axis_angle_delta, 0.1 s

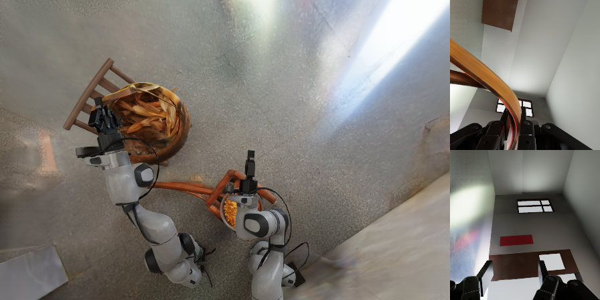R 600 -110 716, 99 -7 11, -12 -3 99, 60. L 741 406 955, 96 24 15, -20 18 96, 15. Camera 494 -27 1722, 11 2 -99, 1 -100 -2

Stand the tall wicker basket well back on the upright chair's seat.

right position: 0.0 0.0 0.0; rotation: 0.99 0.04 -0.15 0.1; gripper: 6.0
left position: 0.2 0.6 -0.2; gripper: 0.0
